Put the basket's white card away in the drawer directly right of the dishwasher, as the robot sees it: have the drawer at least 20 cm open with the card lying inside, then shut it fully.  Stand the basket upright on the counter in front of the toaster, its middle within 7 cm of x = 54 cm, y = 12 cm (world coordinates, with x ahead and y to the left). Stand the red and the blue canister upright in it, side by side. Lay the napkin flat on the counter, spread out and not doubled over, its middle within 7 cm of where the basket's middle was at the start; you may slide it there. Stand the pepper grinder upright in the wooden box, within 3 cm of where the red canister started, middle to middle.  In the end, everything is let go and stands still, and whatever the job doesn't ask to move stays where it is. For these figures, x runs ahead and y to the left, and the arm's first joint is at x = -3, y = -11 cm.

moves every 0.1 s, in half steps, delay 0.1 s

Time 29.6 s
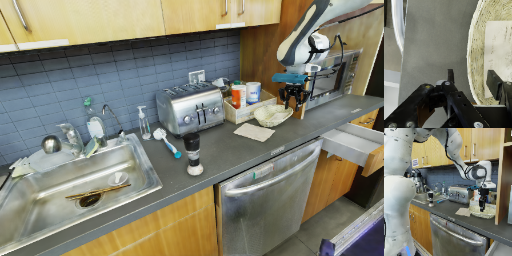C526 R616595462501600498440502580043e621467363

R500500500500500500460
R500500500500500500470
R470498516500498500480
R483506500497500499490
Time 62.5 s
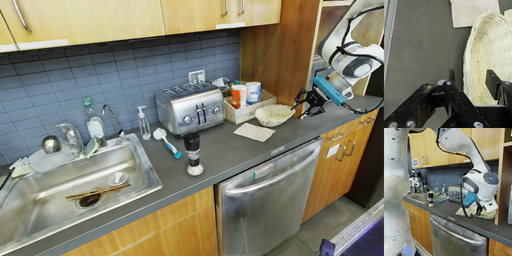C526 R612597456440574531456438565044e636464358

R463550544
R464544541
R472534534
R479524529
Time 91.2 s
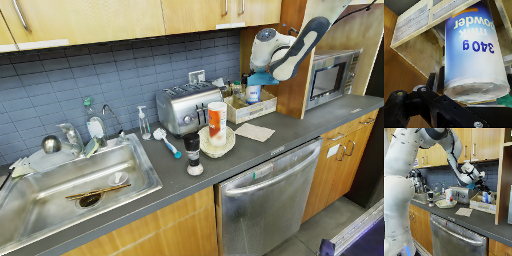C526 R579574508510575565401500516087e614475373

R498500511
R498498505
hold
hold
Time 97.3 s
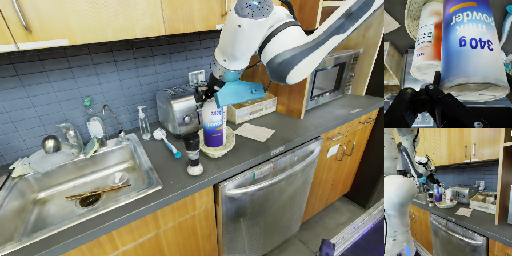C526 R511558410479574563405500468075e620458329

R509540537
R505550541
R500560534
R496562529
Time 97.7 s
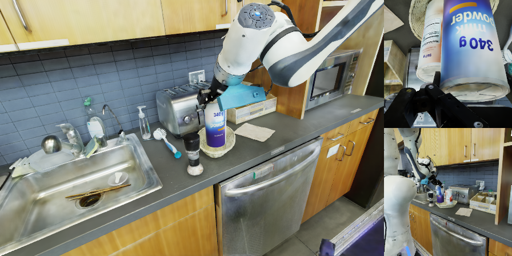C526 R514562415479573565405501468075e619459332

R491556522
R488548519
R485540518
R485538518
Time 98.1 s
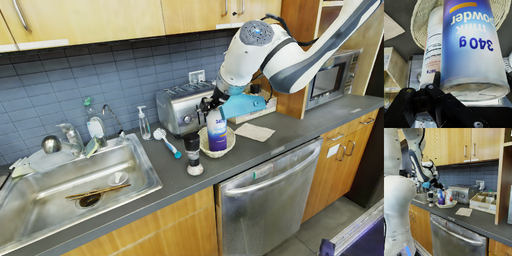C526 R515569416479574564405501468075e617459336

R487530516
R487524511
R488520509
R490518508
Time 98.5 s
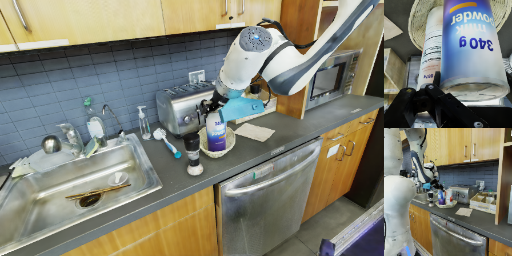C526 R514571417479573565405500468075e615460339

R492518507
R492518507
R492516507
R495514504
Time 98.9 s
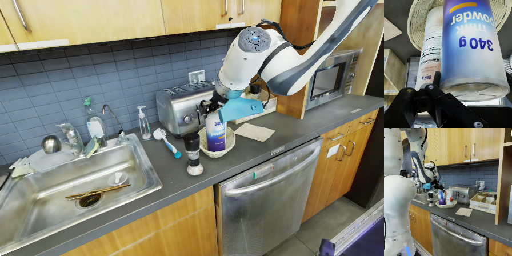C526 R513572418479574564405500469075e615460340

R496508500
R499504498
R499504498
hold
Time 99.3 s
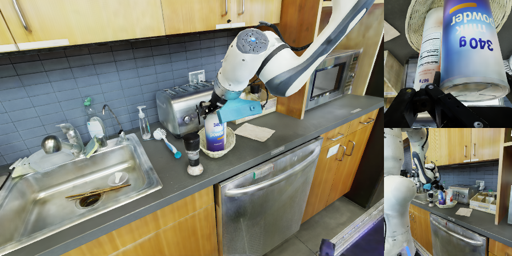C526 R513573418479574563405500468075e614461341

hold
R500502500499500498514
R500502500499500498512
R500502500499500498512
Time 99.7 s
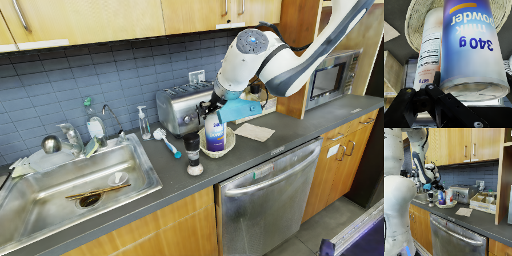C526 R513573418479574563405500468078e614461341

R500500500499500498506
R500496500
R501492497
R503492497
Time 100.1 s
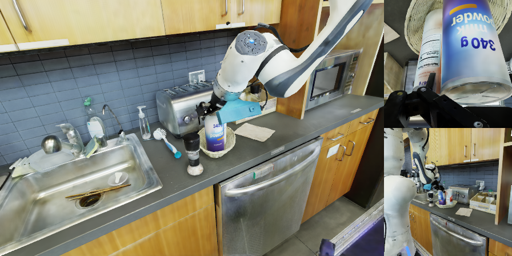C526 R512574419479575563405500468087e614461342

R503494497
R503494497
R503494497
R503494497
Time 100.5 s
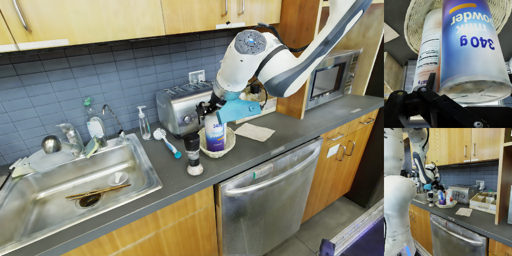C526 R512574419479575563405500468087e614461341

R513468476
R519444454
R522430432
R524424416502502499500
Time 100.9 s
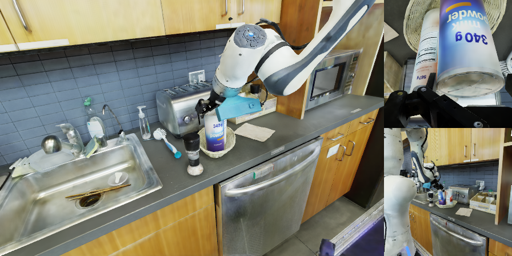C526 R512570416479576562405499468087e615460338

R498456403502510499500
R470490396500518496500
R433526382498524494500
R401548377495530498500
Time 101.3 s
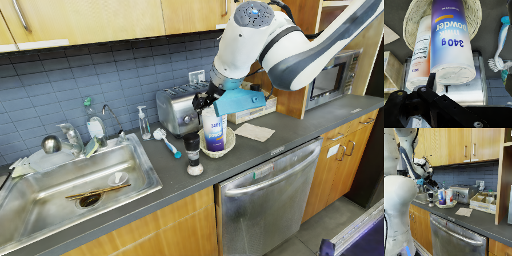C526 R509562399482575563404501473087e617459330

R392552393491528499500
R393554412489526500500
R423546454492520501500
R450534486494514500500
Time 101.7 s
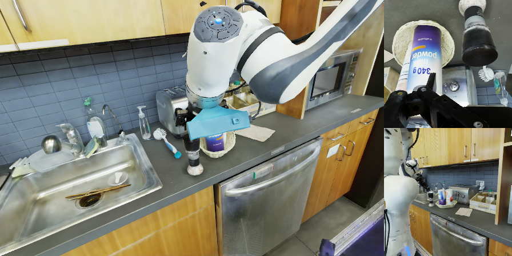C526 R496567382489577563402501482087e609461334

R472522506496510501500
R485512512499508503500
R491506510501508502500
R493504509501508502500
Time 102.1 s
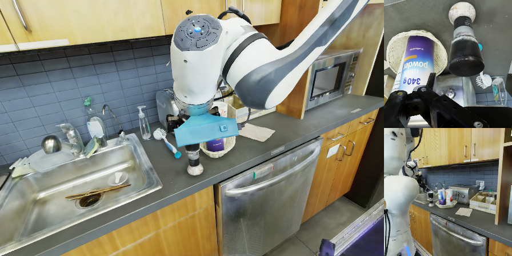C526 R493570381491578561401501484087e605463337

R492504507
R493504505
R494504502
hold
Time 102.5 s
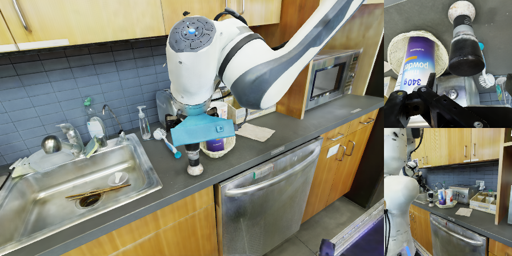C526 R492570382493579561401500488087e603464338

hold
R501498504
R503498503
R503498503
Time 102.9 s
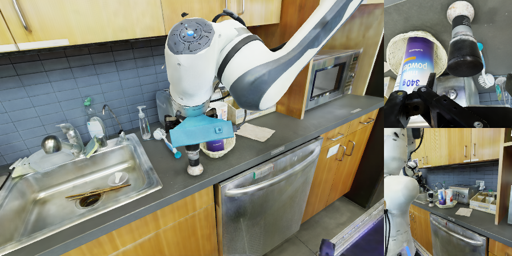C526 R492570382493578562401500487087e603464339

hold
hold
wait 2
R502522516
R501546536
